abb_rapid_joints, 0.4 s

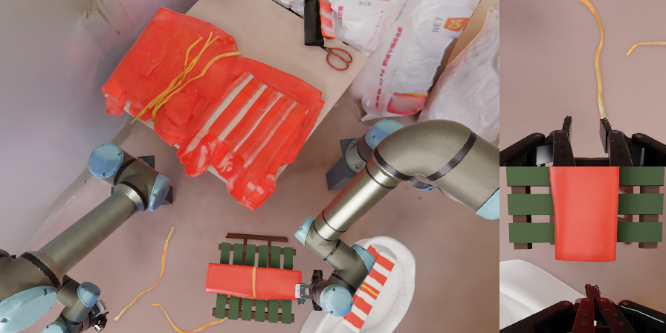R joints 225 -66 119 -145 -90 235, -455 -189 394, 0 0 -100, 99 -16 0, 1. L joints 234 -35 112 -166 -92 21, -493 659 176, 5 0 -100, -83 -55 -4, 36. Camera -316 18 1514, 28 -2 -96, -9 -100 -1
T_ROB_R: MoveAbsJ [225.2,-65.6,119.3,-144.6,-90.1,235.2], vmax, fine, tool0;
T_ROB_R: g_MoveTo 1.5;
T_ROB_L: MoveAbsJ [233.6,-34.6,112.1,-165.7,-92.2,20.8], vmax, fine, tool0;
T_ROB_L: g_MoveTo 35.5;

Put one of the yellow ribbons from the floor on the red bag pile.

T_ROB_R: g_MoveTo 1.9;
T_ROB_L: MoveAbsJ [237.1,-20.1,98.8,-168.9,-90.7,12.4], vmax, fine, tool0;
T_ROB_L: g_MoveTo 30.9;
